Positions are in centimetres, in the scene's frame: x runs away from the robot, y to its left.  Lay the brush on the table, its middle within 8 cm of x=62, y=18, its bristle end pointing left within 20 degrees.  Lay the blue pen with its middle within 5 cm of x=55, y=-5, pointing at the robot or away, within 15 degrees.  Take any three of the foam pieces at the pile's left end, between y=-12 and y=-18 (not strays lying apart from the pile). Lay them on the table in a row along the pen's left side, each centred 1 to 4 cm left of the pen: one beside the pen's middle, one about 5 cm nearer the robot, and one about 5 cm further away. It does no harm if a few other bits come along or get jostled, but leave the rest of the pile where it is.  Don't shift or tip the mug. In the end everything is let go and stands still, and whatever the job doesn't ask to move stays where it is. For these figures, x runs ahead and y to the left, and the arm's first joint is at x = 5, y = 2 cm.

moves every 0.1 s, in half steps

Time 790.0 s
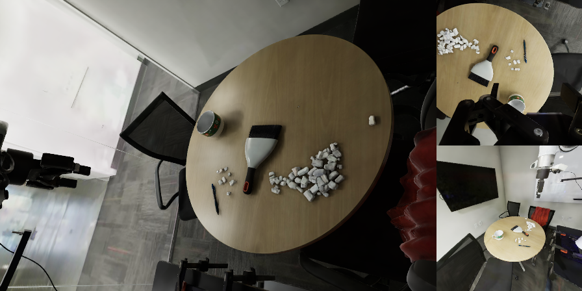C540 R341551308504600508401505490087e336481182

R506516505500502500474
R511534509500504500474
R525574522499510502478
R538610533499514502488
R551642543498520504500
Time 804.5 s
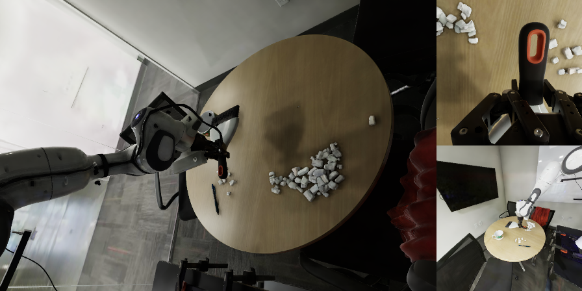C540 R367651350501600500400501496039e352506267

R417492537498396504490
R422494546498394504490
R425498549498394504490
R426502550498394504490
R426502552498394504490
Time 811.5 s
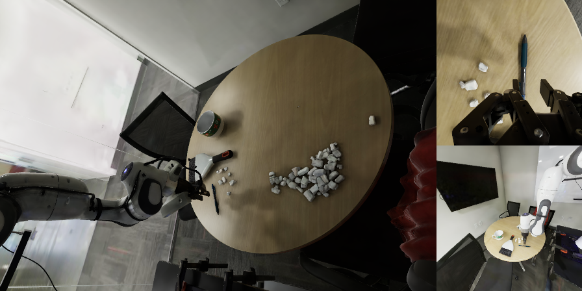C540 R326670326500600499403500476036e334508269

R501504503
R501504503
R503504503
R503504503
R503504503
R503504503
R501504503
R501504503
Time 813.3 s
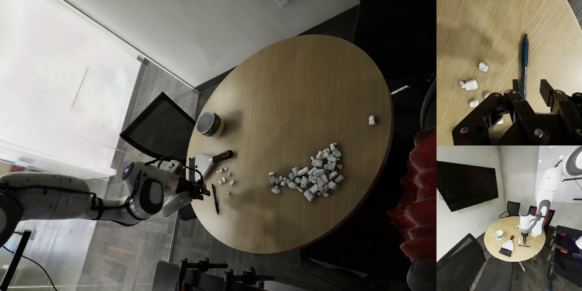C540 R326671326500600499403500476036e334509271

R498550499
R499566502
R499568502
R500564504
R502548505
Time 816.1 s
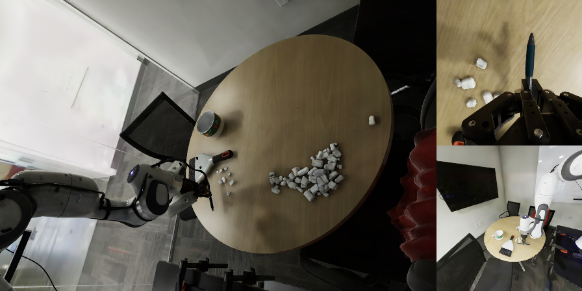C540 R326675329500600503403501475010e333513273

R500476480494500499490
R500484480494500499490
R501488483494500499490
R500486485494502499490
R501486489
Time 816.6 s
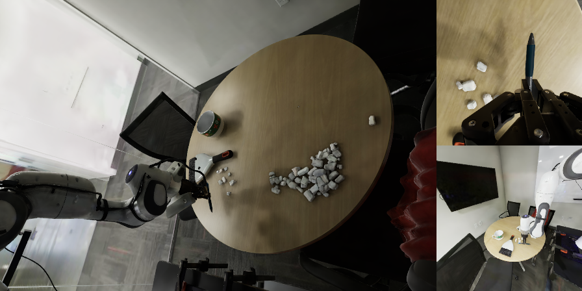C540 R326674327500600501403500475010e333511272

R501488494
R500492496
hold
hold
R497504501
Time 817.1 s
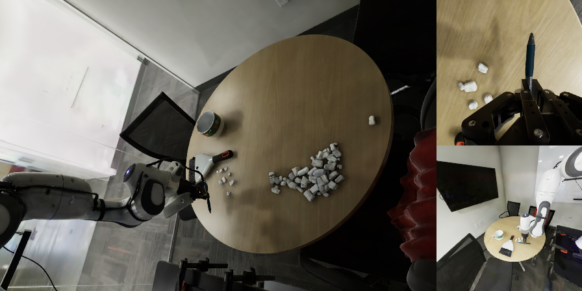C540 R327672326501600500403500475010e333510271

R499504502
R498504504
R498504504
R498504504
R498504504
R498504504
R498504504
R498504504
R498504504
R498504504
R498504504
R498504504
R498502504
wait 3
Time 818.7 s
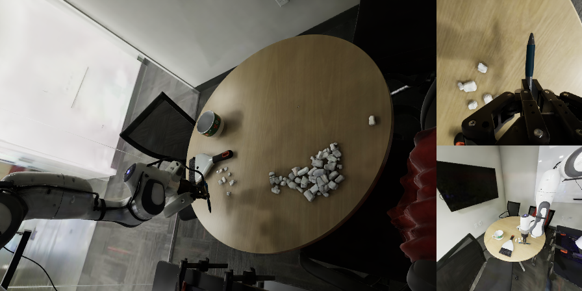C540 R326672326500600500403500476010e334510271

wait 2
R518500499500504500490
R535500501500508500490
R579500501500518500490
R616500502500526500490
R655500503500534500490
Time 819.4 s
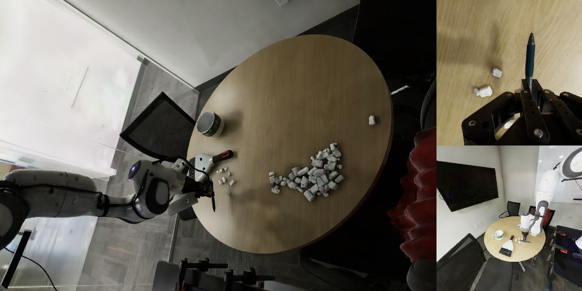C540 R336672327500600500401500486010e339510271

R677500502500538500490
R679500503500536500490
R671500502500534500490
R638506502498528499490
R607512501497522501490
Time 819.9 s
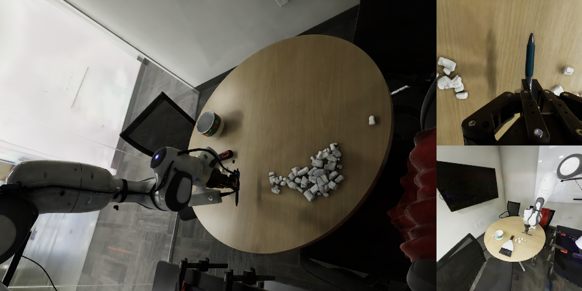C540 R368672328500600501401500512010e354512271

R564530501497512501490
R535546501
R515558500
R506562501
R507550503
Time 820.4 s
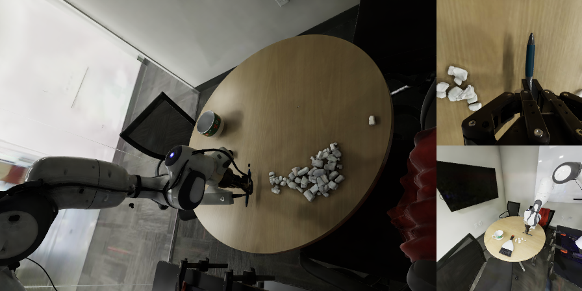C540 R373679327499600499401500517010e358517273

R508536506
R507520508
R507508508
R507502508
R506500505
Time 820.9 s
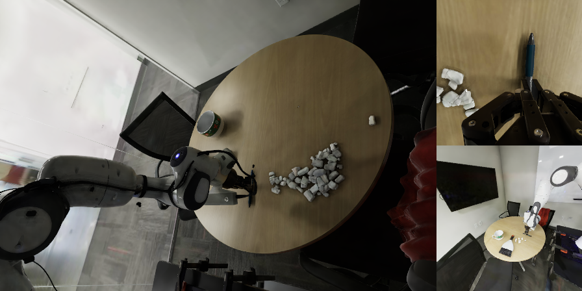C540 R373683328499600498401500517010e358521275

R507500503
R506502501
R504502500503498499516
R503500497501500498516
R502500496500500500515
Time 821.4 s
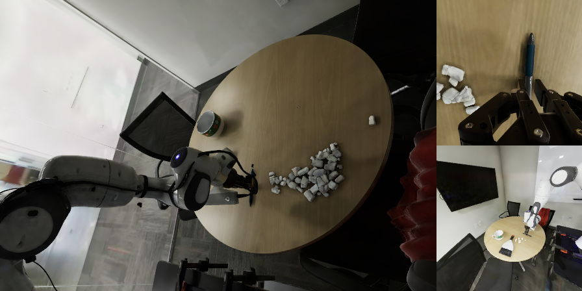C540 R374684328500600500401500515023e359521276

R502498496500500500506
R502498496
hold
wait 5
R498484499
R500468500
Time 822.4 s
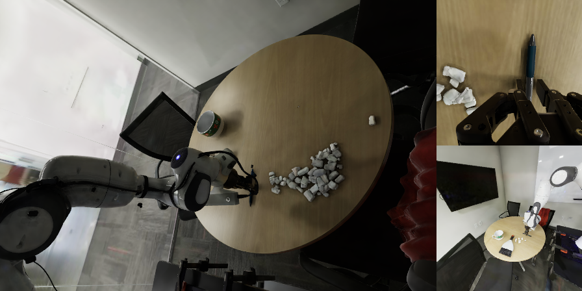C540 R374684328500600500401500515025e359521275

R504444502
R508424502
R539426507497492501500
R564438510496486500500
R594458517493478501500
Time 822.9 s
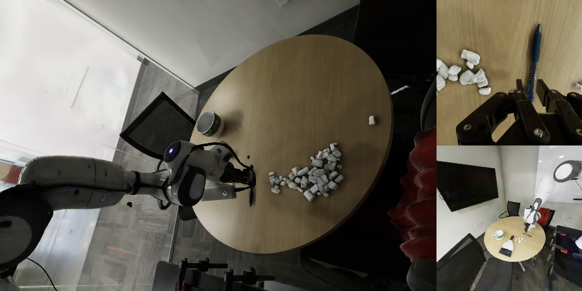C540 R380674331500600502401500512025e360515271

R611478527493474501500
R603490530493476501509
R586500533496480500509
R549508527495486502506
R521512521495490502500
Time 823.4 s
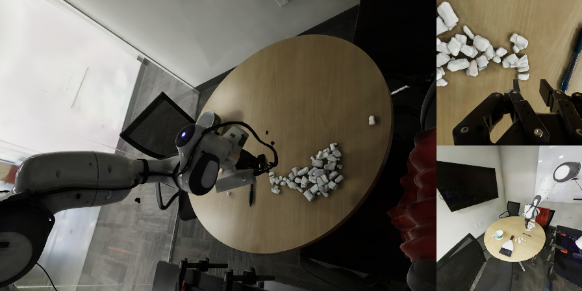C540 R397671334501600502400501501035e368516269

R501512516495494502500
R497510512495496502500
R498506510495496502500
R501506507495496502500
R504504506
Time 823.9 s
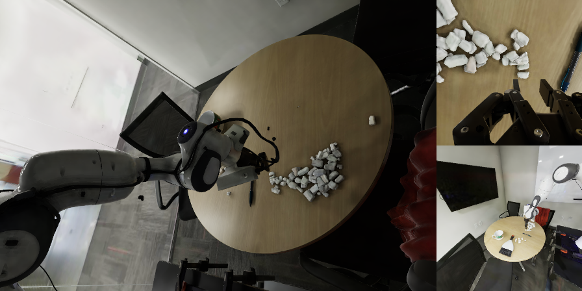C540 R397672335500600501400500498035e368517269

R505504504
R502504501
hold
hold
hold
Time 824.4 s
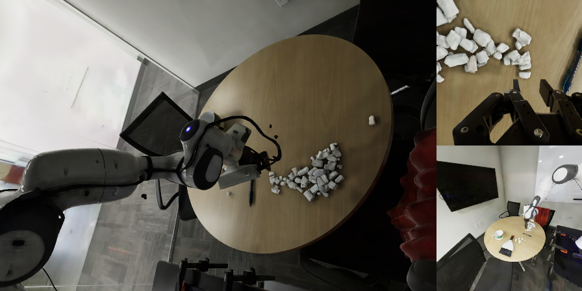C540 R397673336499600500400499497035e369518269

hold
hold
hold
hold
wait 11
R500510500501504498500
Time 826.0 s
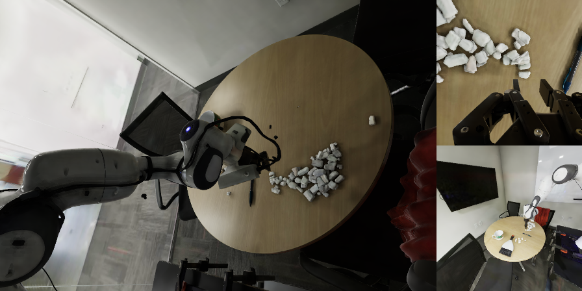C540 R397673336499600500400499498035e369518270

R502524501501506498500
R502542501501510498500
R504560502501512498500
R506566507501510498500
R508566512503508497500
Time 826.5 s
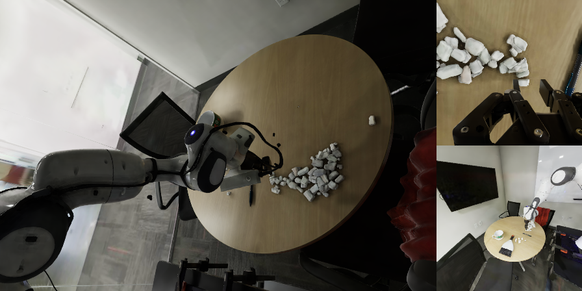C540 R396678334499600498400499504035e370521271

R510554516503504497500
R511542518
R511528518
R512520517
R512516517
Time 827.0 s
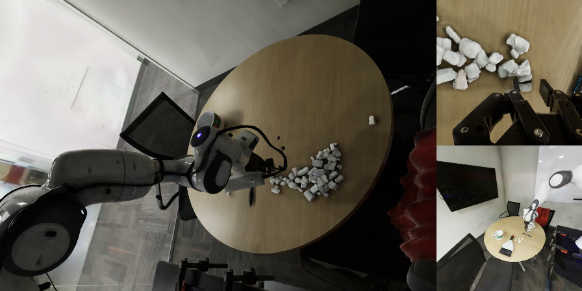C540 R396682334498600498400498504035e371525273

R511514514
R509514513
R510516511
R508514510
R505512509
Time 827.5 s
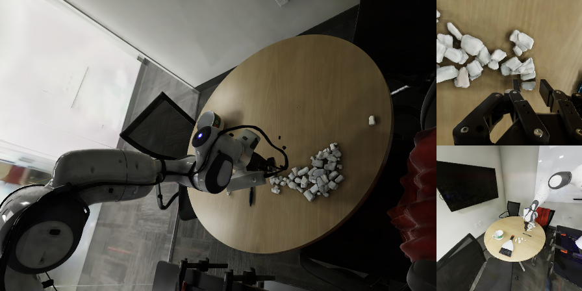C540 R397684336500600499400500505035e371526274

R502506505501502498465
R501500503500500500465
R500498500500500500469
R501496498500500500478
R499486497500500500481
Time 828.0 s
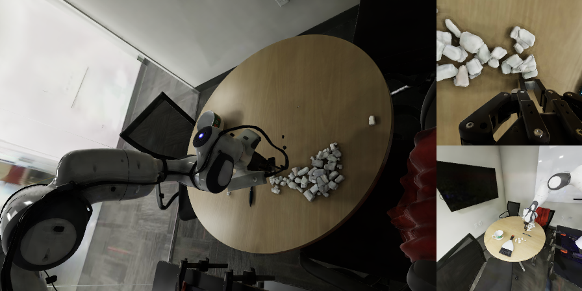C540 R397684336500600500400500505017e370527274

R499478497500500500482
R490458498500500500483
R483440499
R471434496
R461434489
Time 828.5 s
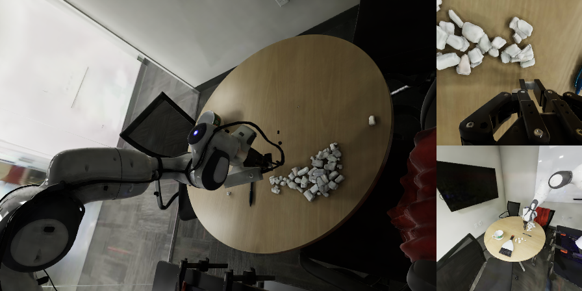C540 R397679340501600502400501505017e369525274

R465448480
R475464473494500504490
R483476470494500504490
R489482471494502504490
R491484472494500504490
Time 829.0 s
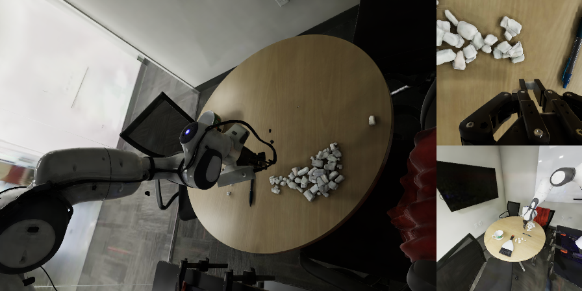C540 R394676340501600502400501505017e367521273

R492484474494500504490
R492484479
R495486487
R497490492
R497496497
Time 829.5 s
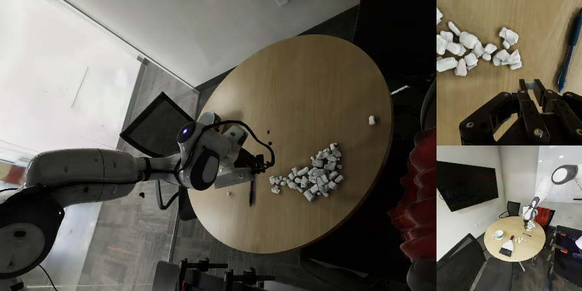C540 R393674337500600500400500505017e366518271

hold
R497504503
R497504505
R499504506
R500504504
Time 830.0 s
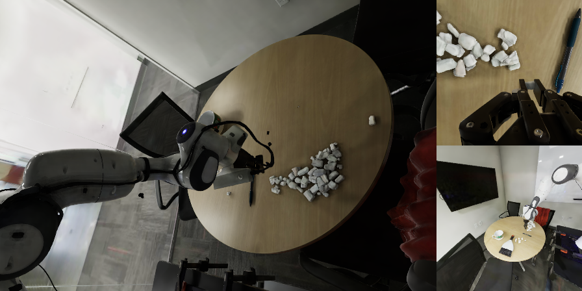C540 R393673336499600500400499505017e367518271

R502504505
R503504503
R503504503
R503504503
R503504503
R503504503
R503504503
R502504505
R502504505
R503504503
R501502503
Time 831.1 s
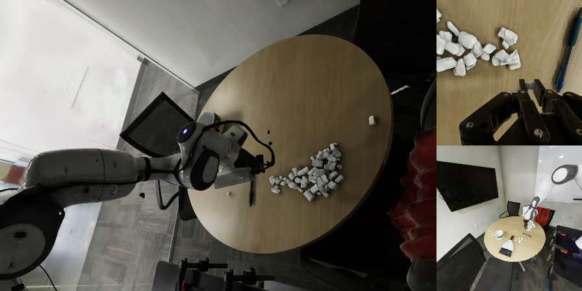C540 R393674337499600500400499505017e367518271

hold
hold
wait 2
R495500502500492500490
R488500501500482500490
R475500506500460500490
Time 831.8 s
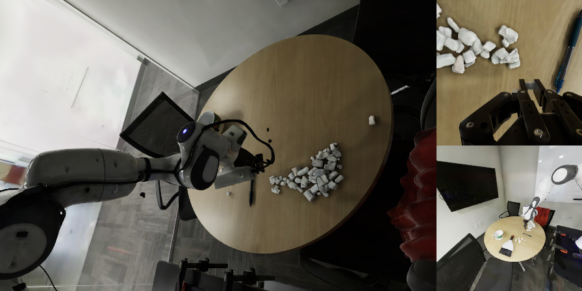C540 R392674337500600500400500499017e367519271

R464500507500440500490
R452500509500422500490
R446500508500410500490
R444500507500404500490
R443500505500400500490
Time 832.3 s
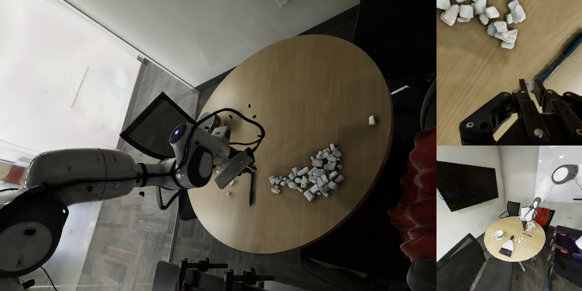C540 R383674341501600500414501449017e367519271

R441498504499400502490
R442498502499398502490
R445500499497406501490
R450504499497412501490
R460520495497432501490
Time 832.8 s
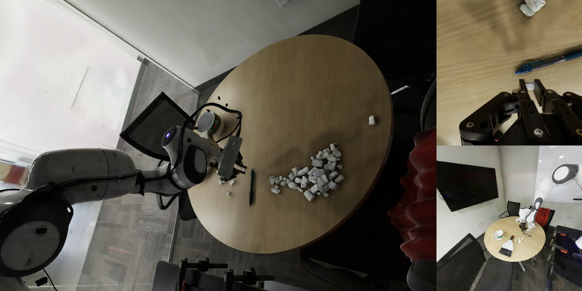C540 R373674343500600501460501409017e368520271

R469536495497446501490
R483548494497466501490
R492556498498482499490
R496546505500490500490
R499536506
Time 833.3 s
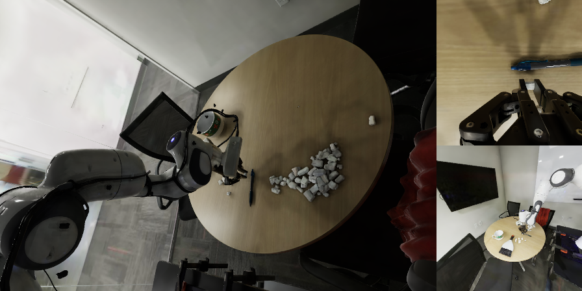C540 R369682341500600498477498403017e369525273

R500522509
R501510507
R501504507
R502502505
R500502504
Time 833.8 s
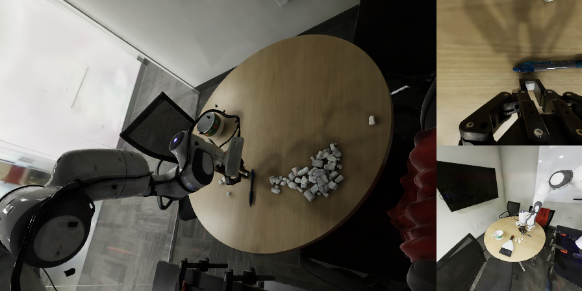C540 R369683342499600499477498403017e370527274

R500502504
R501502503503500499518
R500502500501500498518
R501502498501500498518
R499500497500500500510
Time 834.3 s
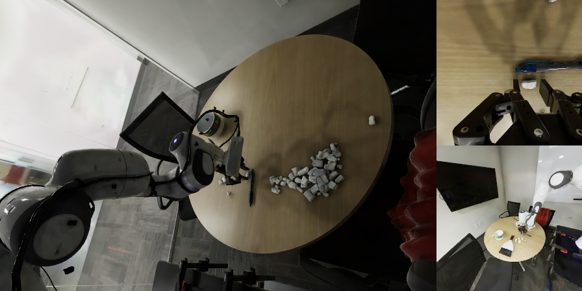C540 R370684343500600500478500402035e369527275

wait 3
R499484497
R499470497
R502446496500504500500
R505424494500508500500
R519424482499526502500
